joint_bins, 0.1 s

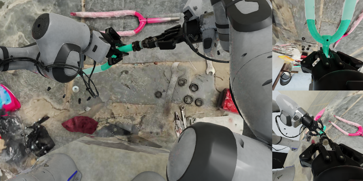R joints -28 40 15 -104 45 100 86, 537 -109 288, -22 87 -43, 70 -17 -70, 37. L joints 46 39 -52 -139 10 172 67, 509 1 222, 13 -47 -87, 97 25 0, 26. Camera 325 -149 993, 5 10 -99, 17 -98 -9

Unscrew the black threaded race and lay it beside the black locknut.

123 129 134 128 125 130 88 1 128 128 128 128 128 128 128 0
